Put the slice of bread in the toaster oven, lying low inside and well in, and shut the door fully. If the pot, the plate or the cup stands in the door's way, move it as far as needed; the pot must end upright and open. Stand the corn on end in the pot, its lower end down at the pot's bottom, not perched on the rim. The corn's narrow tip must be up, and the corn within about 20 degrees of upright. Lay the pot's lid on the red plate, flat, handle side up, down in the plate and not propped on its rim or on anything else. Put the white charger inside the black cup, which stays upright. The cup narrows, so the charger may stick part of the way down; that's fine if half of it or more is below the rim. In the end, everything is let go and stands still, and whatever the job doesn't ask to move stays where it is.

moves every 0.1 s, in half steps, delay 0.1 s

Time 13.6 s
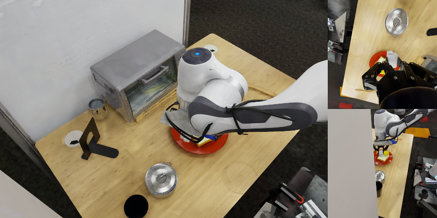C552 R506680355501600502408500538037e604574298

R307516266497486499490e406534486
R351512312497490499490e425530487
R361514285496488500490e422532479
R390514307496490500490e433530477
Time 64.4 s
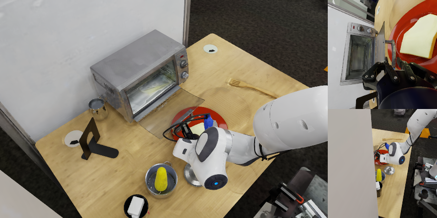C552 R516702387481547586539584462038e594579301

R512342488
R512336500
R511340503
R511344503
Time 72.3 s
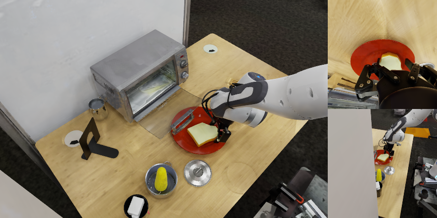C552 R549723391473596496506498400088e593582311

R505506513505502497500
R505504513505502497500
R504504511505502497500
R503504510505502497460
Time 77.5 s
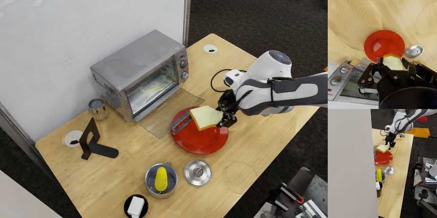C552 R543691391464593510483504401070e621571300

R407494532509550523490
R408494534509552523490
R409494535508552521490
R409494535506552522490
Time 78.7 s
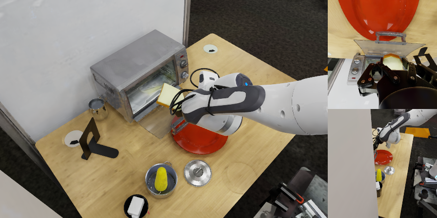C552 R507688405454579542433501426070e591581302

R444526566501510502490
R437528575501506502490
R448526561
R445530563
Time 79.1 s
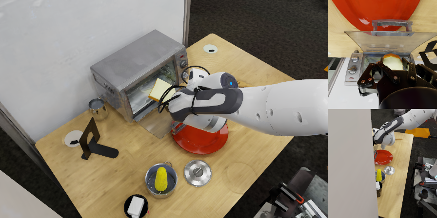C552 R500690412455577545430501428070e583586304

R439532566
R431534571
R445530560
R443534562
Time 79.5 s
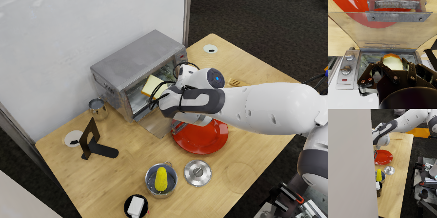C552 R491693421455577545430501428070e575595309

R442536563
R440536564
R449534558
R457534553
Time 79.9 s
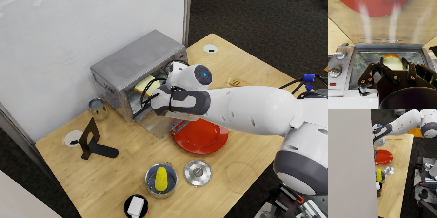C552 R484696427455577545430501428070e570602312

R465530546
R471526541
R477524535
R481520530
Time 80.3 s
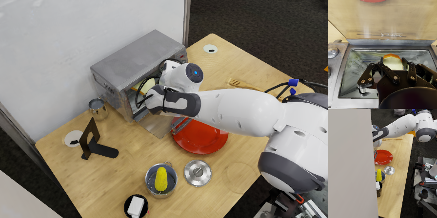C552 R479699433455577545430501428070e566609316

R490518522
R491516520
R492518518
R492518518
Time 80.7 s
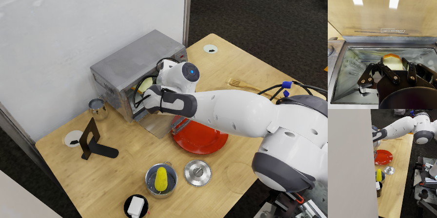C552 R477699434455577545430501428070e565612317

R492518518
R496518516
R500516512
R503514510496500498519
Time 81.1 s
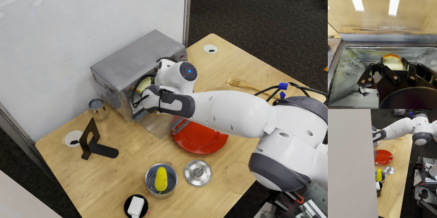C552 R475700436454577545430501428070e564614318

R504512507496500498519
R506510506495500499519
R506510506495500499513
R508510505
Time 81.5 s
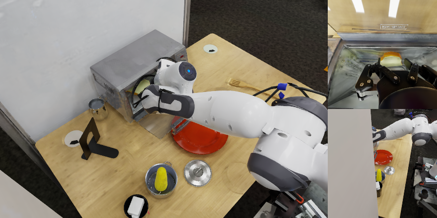C552 R475701436455577545430500428089e564615319

R505508504
R500506500
R498502497
R495500496
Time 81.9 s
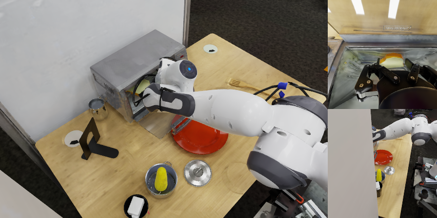C552 R476702437455578544430500428088e564615319

R498500497
R498500497
hold
hold
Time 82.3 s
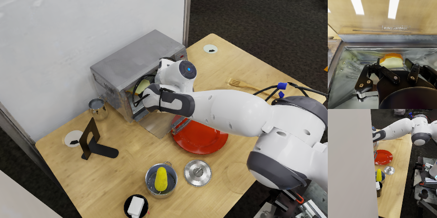C552 R476702437455578544430500428088e565615319

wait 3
R523490480
R541480459
R544478457
R559470439
R572464425
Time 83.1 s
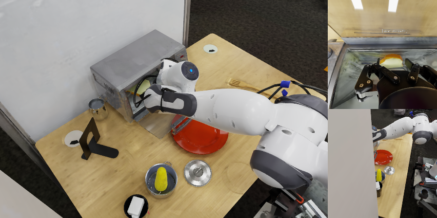C552 R479700435455578544429499429088e566611318

R583460413
R572468422
R584452410
R597436401
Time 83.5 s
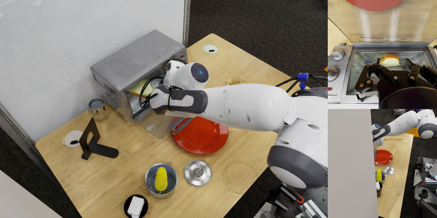C552 R487694426455577544429500429088e573598313

R594416407495502503460
R587400416488506507460
R582426430477512516460
R578462440467516522460
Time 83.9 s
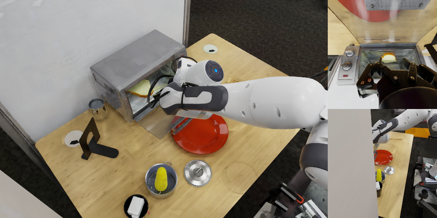C552 R495682418452577543427493432062e583588308

R577498445460520526469
R571516451457522530479
R563520453458522532489
R559518454459520533500
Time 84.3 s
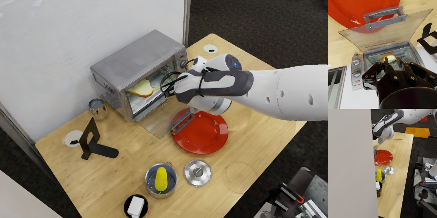C552 R502683414447577534422472443036e590583308

R556514453462520534500
R554510454462520534500
R555508456462520534500
R555508456462520534500
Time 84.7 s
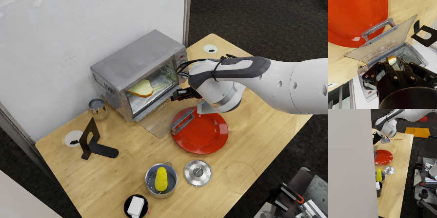C552 R509687410437573525424447463036e596580309

R556508457462520534500
R556510457463520536500
R556510457463522536500
R556510457463522536500
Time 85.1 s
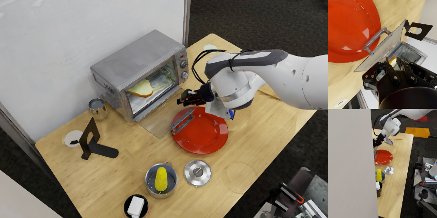C552 R514689406429567519430431480036e600578310

R557508459463524536500
R556506462463524536500
R557506464463526536500
R557506464462526534500
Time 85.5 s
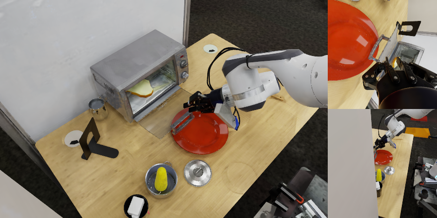C552 R521692402419557515443418503036e604577311

R557510464460528535500
R556512465460528535500
R550536470465526530500
R544558476470524525500
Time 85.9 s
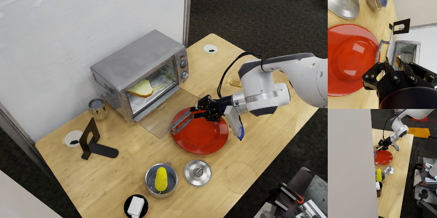C552 R527695398413548514456413522036e605578313

R536566486476520519500
R506576499486514511500
R483576510494510506500
R471568517499508503500
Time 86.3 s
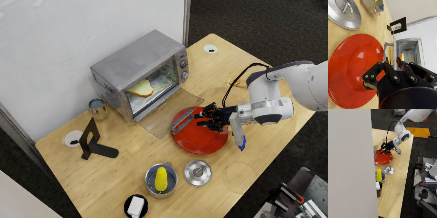C552 R528705395411542515464413534036e601581317

R459556525503506501500
R458544527
R469530526504504500500
R474526523504504500500
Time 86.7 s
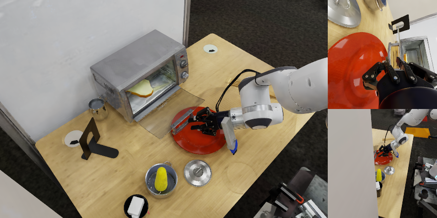C552 R522710396410542514465413534036e596585320

R478522522504506500500
R482520520504506500500
R489516516503506498500
R492518514503506498500
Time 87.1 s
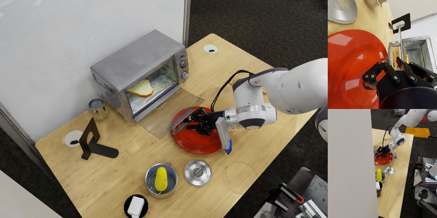C552 R518712397410542514465413534036e593587322

R492518514503506498500
R491518512503506498500
R489520513503506498500
R491520512503506498500
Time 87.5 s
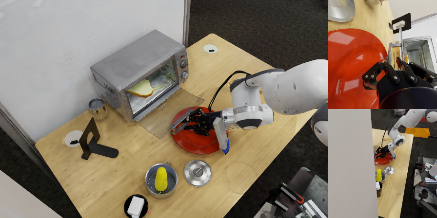C552 R515713397410541514465413534036e592589322

R497518514503506498490
R503514512503506498490
R505512513503508498492
R505508513503508498500
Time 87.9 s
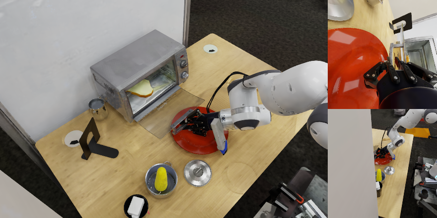C552 R515714397410541514465413534026e591589323

R504506511503506498500
R506506510503506498500
R507506508
R506504506
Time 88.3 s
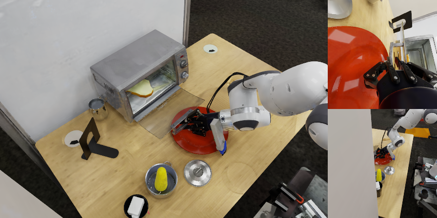C552 R515715399410541517466412534026e590590323

R505504501
R504502500
hold
hold
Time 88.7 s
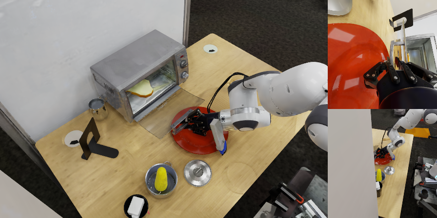C552 R515715399411542518466412534026e590590322

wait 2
R499474498493500492500
R497448499487500487500
R492422502483500482500
R485398506479502480500
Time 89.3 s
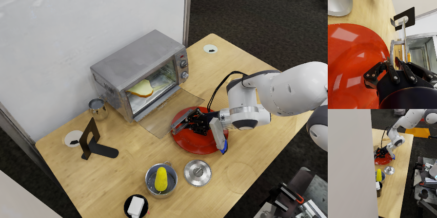C552 R516713399414548516460416537026e591588320

R480384514480502482500
R473378521479504484500
R468380528480504486500
R469390530481504483500
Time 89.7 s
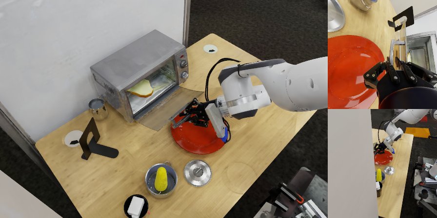C552 R513698401420559511451425545026e596582314

R468402533480504482500
R465410535480506482500
R461418540479506480500
R457426542481506479500
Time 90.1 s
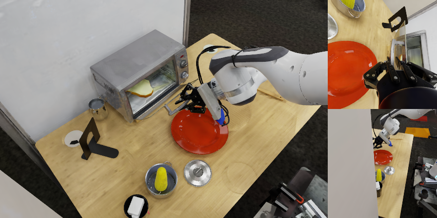C552 R508686406425566507446433551026e598580312

R455434545481504479500
R451444547478504478500
R447458552477502477500
R446468558477502477500
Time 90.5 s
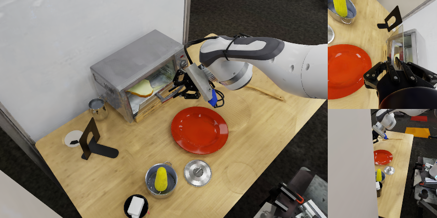C552 R502674412432573503441442557026e596582313

R442478563476502475500
R441486565477502474500
R441492570476502472500
R442498571476502472500
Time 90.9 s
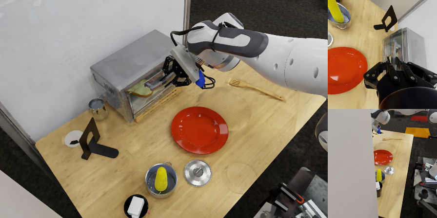C552 R493668419438579497437453561026e589589319

R462508557481502476500
R481518542487502482500
R498522524492502486512
R503514517494502490511
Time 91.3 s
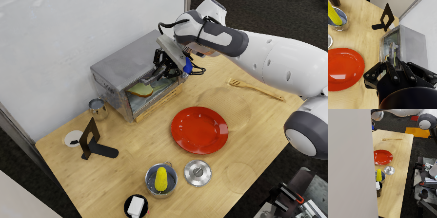C552 R487668424444582492434461564028e583597326

R520490514495502491510
R539470507493502492500
R560440504494502494500
R575416497494502494500
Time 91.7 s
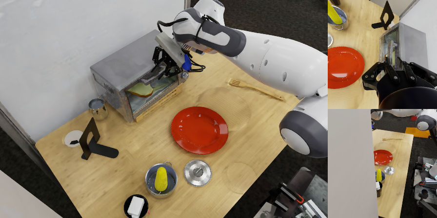C552 R490664428445584493433462564038e584597327

R565388492493502497500
R548370483493500497500
R533366481493500497500
R522370482493500497500
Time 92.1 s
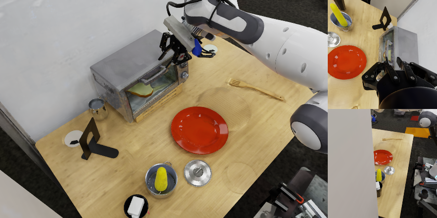C552 R496645427445583493434462564038e588594327

R515414486493500497500
R514458492494500494500
R515492494494500494500
R513508495494502494500
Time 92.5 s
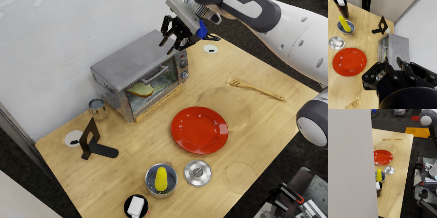C552 R496635427445583493434461564038e590593327

R511512496494502494500
R511510496494502494500
R509508495
R505502497
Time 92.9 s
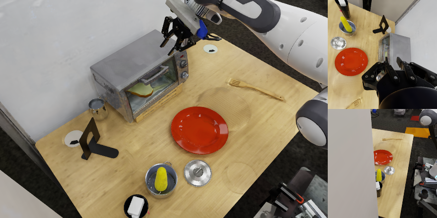C552 R497637426446584491433464565038e590593327

hold
hold
hold
hold
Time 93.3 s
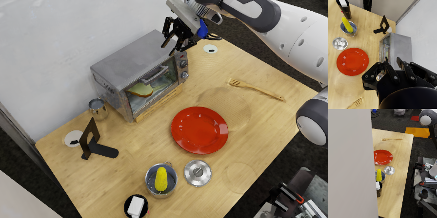C552 R497637426447584491433465566038e590593327

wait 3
R502506499e501498497
R504518495498504497500e503494493
R511538487494508494500e506486487
R515562475491514489500e510478478
R522586459489518486500e515466466
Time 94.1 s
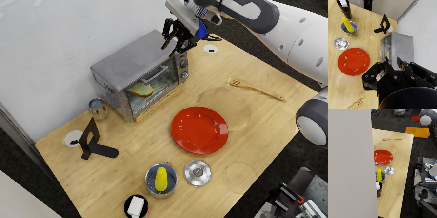C552 R498641425450586490434469568038e590593327

R529604439487522482500e524456453
R534616412487522478500e531444442
R541624385487522475500e540434430
R548630358491518473500e546430421
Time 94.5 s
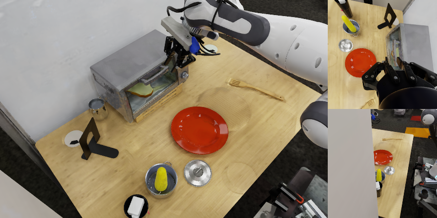C552 R502661417462592489439484577038e591589323

R554634333494516471500e554426414
R564634313498510469500e561426410
R573630301502506468500e567428409
R583622295506500471500e572432410
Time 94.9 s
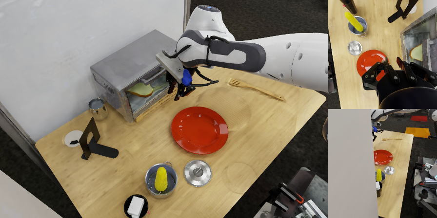C552 R506679397477597488441496580038e594584316

R591612297511496475500e576436413
R597600303513494478500e577442415
R601588314515490482500e578448419
R602576330514488485500e576454425
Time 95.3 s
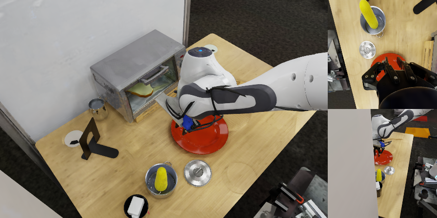C552 R515697371493599492438502578038e600578307

R597562349514488489500e572460434
R589548375514490492500e567468441
R575532402512490497500e560472453
R557518431509494499500e552478462
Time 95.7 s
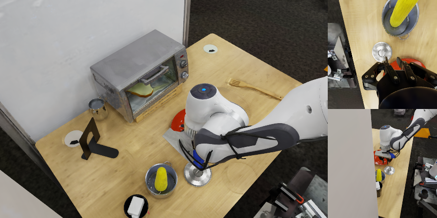C552 R526707351502600498433503574038e605574300

R540504458505496504500e542484473
R528498476503498505500
R521494485503500505500
R518494487
